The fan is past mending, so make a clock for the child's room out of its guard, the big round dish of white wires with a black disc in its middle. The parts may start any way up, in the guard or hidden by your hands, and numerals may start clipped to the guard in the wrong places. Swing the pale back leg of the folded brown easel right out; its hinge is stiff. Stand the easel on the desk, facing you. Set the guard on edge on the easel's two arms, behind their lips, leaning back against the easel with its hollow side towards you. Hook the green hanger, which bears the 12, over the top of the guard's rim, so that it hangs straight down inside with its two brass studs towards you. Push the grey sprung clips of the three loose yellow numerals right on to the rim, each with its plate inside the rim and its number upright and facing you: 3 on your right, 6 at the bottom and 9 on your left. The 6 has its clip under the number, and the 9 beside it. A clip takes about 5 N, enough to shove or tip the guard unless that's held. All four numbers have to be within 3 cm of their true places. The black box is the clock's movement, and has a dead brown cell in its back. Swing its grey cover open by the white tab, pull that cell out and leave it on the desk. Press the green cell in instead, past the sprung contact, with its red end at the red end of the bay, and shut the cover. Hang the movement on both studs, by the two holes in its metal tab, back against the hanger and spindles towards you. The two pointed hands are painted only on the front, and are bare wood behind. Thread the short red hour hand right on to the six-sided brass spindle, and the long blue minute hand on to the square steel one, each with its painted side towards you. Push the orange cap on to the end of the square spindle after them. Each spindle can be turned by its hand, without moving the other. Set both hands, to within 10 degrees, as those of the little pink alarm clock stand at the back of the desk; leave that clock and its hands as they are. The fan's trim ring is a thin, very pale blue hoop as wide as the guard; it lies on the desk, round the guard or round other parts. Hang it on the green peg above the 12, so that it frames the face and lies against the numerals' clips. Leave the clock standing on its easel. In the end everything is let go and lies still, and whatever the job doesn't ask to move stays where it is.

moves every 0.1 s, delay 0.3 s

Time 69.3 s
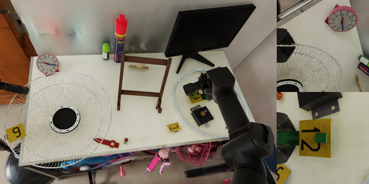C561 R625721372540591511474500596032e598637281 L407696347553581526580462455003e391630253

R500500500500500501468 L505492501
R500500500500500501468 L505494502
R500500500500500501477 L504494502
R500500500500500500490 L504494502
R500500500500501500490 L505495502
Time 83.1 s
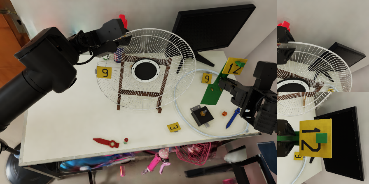C561 R602646349499563577600501501010e629637236 L508634381552546572545557431009e421625273

L499511499
L499511499
L499511499
L499511499
L499511499
L499511499
L499511499
L499511499
L499511499
L499506498499500501514
L499501498501500500511
L499496497502500500509
L499490498503501499500
L499493499
L499498500
hold
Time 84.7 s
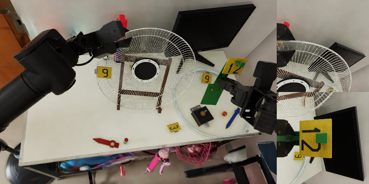C561 R602646349499563577600501501010e629637236 L508632380553544573544559432019e420626273

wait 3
L500501501
L500500502499499500500
L500500502498499500481
L500499501499499500481
L499499500500500500488
hold
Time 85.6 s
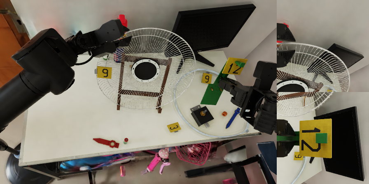C561 R602646349499563577600501501010e629637236 L507632381553544573545558432013e420626273

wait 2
L500499502499500501498
L500498505498500501498
L501497506497500501498
L500497505
L500499502
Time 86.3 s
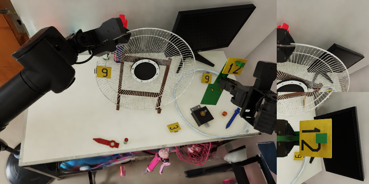C561 R602646349499563577600501501010e629637236 L507632382553545572544557431003e420625273

L501502500500501500498
hold
L500502500
L500502500
L500502499
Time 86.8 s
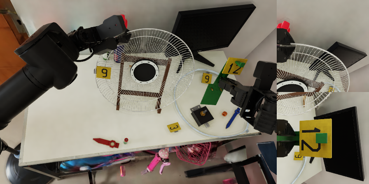C561 R602646349499563577600501501010e629637236 L508634382552548570543556429003e422623274

L500502500
L500505500e496498499
L499506500e496498499
L499505500
L500505500
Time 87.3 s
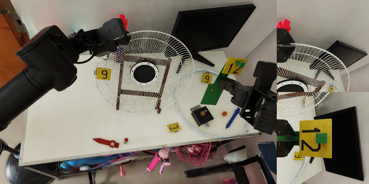C561 R602646349499563577600501501010e629637236 L508636382553547570544556430003e421624274

L500505500
L500505500
L500505500
L500504499
L500504499
L500505500
L500505500
L500504500
L500504499
L500504499
L500505500
L500505500
L500504500
R485500501501501501490 L500504499
R470500501503502502490 L500504499
R460502500504502502490 L500505500
R474502500 L500505500
R474502500502500501490 L500504499
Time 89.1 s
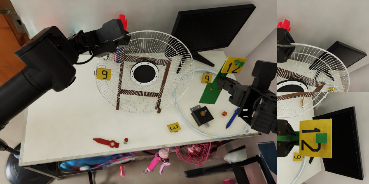C561 R597645350500562579600502498010e629637237 L508636382553547571544556430003e420624274

R470498503503502501490 L500504499
R461499502502501501490 L500505500
R475499501 L500505500
R475498502500499499490e499490515 L500504499
R470495504e500479522 L500504499
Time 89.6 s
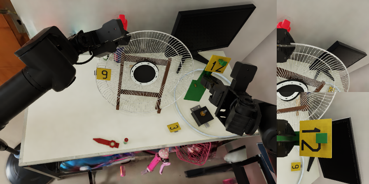C561 R582645351502558582600505494010e628636241 L508636382553547571544556430003e420624274

R461493504501500499490 L500505500
R477495503 L500505500
R476494503498498497490 L500504499
R470492505496498497490 L500504499
R461487507496497497490 L500505500
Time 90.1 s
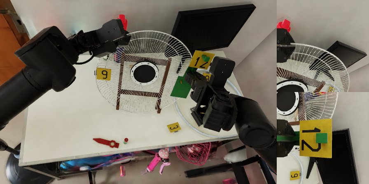C561 R568644352503557582600504494010e627629251 L508636382553547571544556430003e420624274

R471489506498497499490 L500505500
R473491508e483495524 L500504499
R471494511498499500490e479493528 L500504499
R463494512497498499490 L500505500
R475494508 L500505500
